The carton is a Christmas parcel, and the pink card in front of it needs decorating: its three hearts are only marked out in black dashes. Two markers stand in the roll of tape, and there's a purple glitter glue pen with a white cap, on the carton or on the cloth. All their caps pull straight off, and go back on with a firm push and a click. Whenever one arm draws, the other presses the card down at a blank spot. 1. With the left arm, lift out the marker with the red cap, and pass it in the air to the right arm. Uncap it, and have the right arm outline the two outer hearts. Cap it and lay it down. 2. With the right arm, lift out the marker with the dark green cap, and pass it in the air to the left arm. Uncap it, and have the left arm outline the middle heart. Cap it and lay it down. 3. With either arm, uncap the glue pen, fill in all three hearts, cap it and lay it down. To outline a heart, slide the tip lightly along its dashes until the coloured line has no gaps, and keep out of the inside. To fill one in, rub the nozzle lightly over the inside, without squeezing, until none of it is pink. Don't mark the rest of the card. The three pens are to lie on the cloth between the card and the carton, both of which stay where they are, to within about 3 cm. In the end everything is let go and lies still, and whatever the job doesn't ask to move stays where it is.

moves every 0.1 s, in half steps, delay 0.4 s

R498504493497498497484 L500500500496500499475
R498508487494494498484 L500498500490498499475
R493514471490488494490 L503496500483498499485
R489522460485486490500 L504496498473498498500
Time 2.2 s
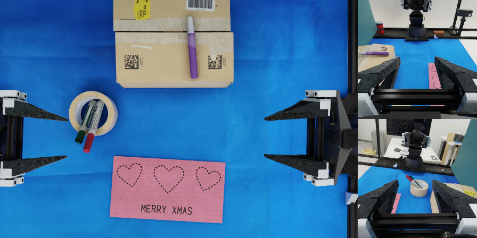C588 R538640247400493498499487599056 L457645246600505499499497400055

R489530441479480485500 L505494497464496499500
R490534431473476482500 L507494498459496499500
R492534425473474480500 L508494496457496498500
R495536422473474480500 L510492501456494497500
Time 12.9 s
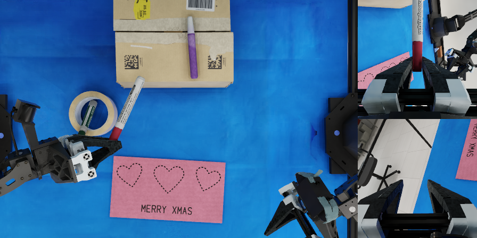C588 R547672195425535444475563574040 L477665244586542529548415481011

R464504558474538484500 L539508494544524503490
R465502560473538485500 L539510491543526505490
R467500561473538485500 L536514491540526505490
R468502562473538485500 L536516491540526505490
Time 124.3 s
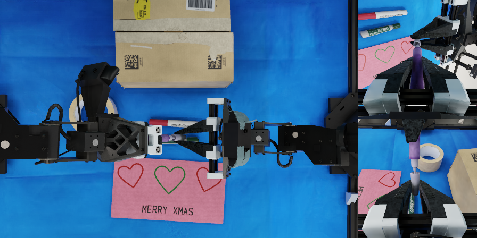C588 R501676247405532501501499600010 L493662245566576500576434500010

R482488490498504506490 L476482501
R469478481498510512490 L486492501
R458468475499514517490 L490498502
R456468468499518517490 L494500500
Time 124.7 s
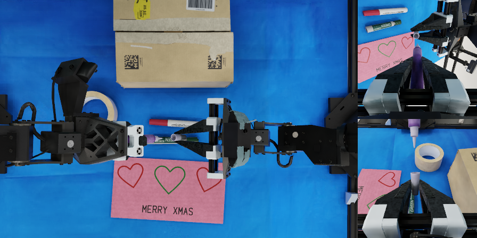C588 R502676247406533502501499600010 L487655245566575500575434500010

R456472468498522514490 L495500503
R465482468498526509490 L495500503
R472492468498528506490 L496500502
R483502467500530500490 L507506498500500503500
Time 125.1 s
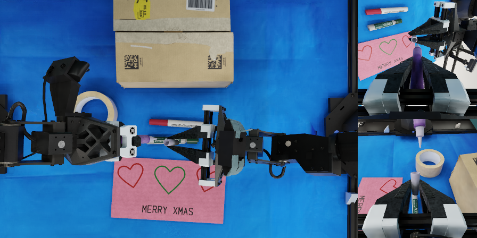C588 R497674243404528507507500600010 L485653245566575500575434500010

R491510467501530496490 L519508495500502506500
R504522461500528487490 L544520485501504508500
R512530458501528483490 L564526473499506510500
R509520471499520489490 L549520479499506507500
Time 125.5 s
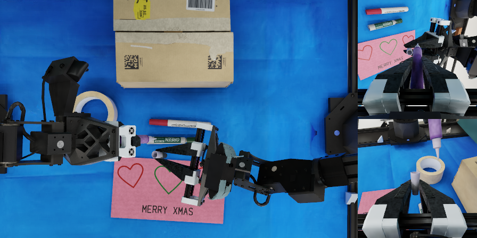C588 R492673238405524521522500598010 L485653245566575500575434500010

R514520470500516487490 L551522477499506507500
R518522473500516484490 L557528475501506508500
R521526466501516483490 L564534470501506508500
R529532456501512480490 L564540468501506508500
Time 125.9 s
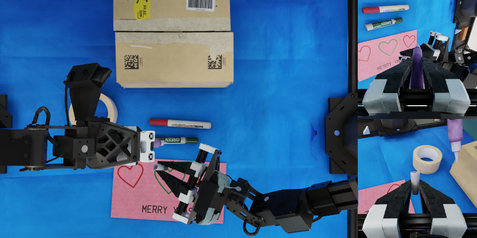C588 R493678231412531537537496593010 L491657242561579499579439498010

R533534455502512476490 L564544468501506508500
R536534454502512476490 L561542468501506508500
R539534454501510474490 L557546467501506508500
R543534452501508474490 L555548465501506508500
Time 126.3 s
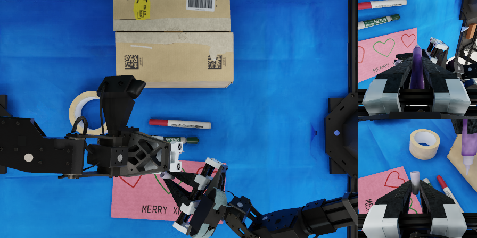C588 R497684227420540545545490589010 L500663238557582497582443495010

R543532455501508474490 L552546466501508508500
R544530454501506474490 L550550466501508508500
R548530452499504473490 L547552466501506508500
R548530452498504475490 L544552466499506507500
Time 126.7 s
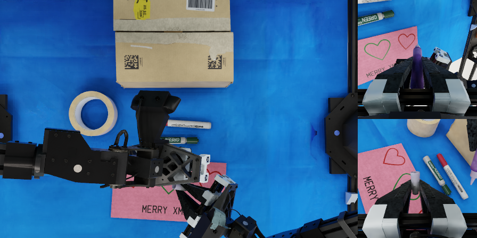C588 R505691220431552551549481585010 L510673233551586495586449492010

R550532450499502473490 L540554465499506507500
R548532452499500473490 L534554469500504506500
R539524460500500479490 L528544474500504503500
R530522468497500485490 L522534480
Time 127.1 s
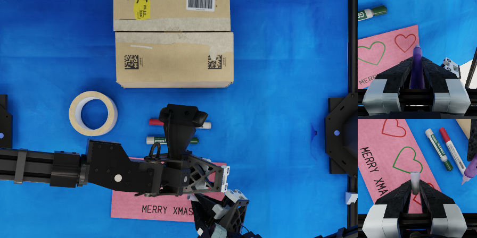C588 R513698212444562554548471583010 L518683227545589494588455488010

R522522474499500489490 L519528487500502500500
R518520479499500492490 L516524490
R509510484 L514510493
R503508487 L511496493
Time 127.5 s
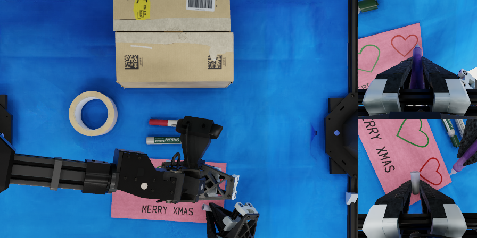C588 R522704206455570555544464582010 L522695223540591493590459485010

R498508490497496500490 L510488495
R496510492 L508486496
R496508492 L508484499
R498510496 L507484498
